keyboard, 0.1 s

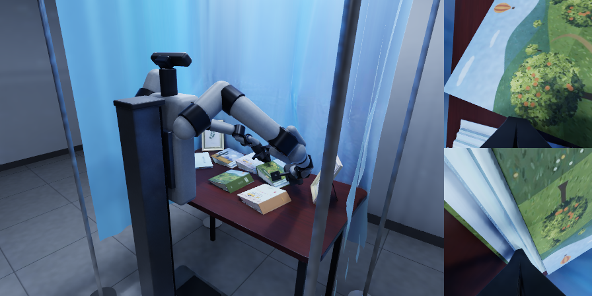R 336 606 1195, -1 72 70, -15 -69 71, 0. L 257 575 1319, 61 79 -11, -60 36 -72, 0. Camera 626, 0 34 94, 100 0 0

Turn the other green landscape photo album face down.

R> d1 r2 s1 L> d3 r11 s5 i1 j1
